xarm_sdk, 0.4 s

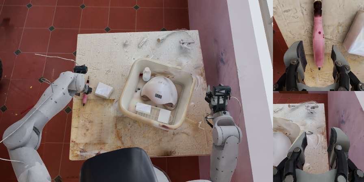R 467 -407 220, 97 -1 -23, -1 -100 0, 41. L 539 236 29, 18 -3 -98, -11 -99 1, 50. Camera 76 -43 1206, 36 0 -93, -3 -100 -1
right.set_servo_cartesian([466.7, -407.4, 220.3, 179.9, -76.9, -0.4])
right.set_gripper_position(277)
left.set_servo_cartesian([538.6, 236.3, 29.4, 179.6, -10.3, -6.3])
left.set_gripper_position(336)

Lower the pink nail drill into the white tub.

right.set_servo_cartesian([466.7, -407.2, 220.0, 179.5, -76.8, 0.1])
right.set_gripper_position(269)
left.set_servo_cartesian([537.7, 236.3, 17.7, 179.9, -9.9, -5.9])
left.set_gripper_position(75)
